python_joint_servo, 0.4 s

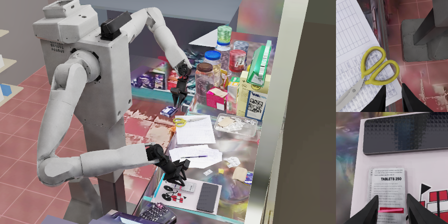R joints -13 -55 38 115 -89 -33 -43, 548 -227 61, 62 16 -77, 9 -99 -13, 35. L joints 58 93 -90 -126 23 12 49, 318 299 104, -3 -50 -87, -100 7 -1, 19. Torso joints -36. Base. Head 0 59. Camera 934 -1382 1284, -31 77 -56, 93 37 0
right.servo_j([-0.232, -0.960, 0.658, 2.001, -1.554, -0.581, -0.756])
right.gripper.move(0.035)
left.servo_j([1.008, 1.623, -1.574, -2.207, 0.397, 0.213, 0.854])
left.gripper.move(0.019)
torso.move(-0.036)
base.move(0.000, 0.000, 0.000)
head.move(0.000, 1.033)

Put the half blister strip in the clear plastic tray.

right.servo_j([-0.233, -0.960, 0.665, 1.983, -1.532, -0.570, -0.739])
right.gripper.move(0.036)
left.gripper.move(0.020)
base.move(0.000, 0.000, -0.001)
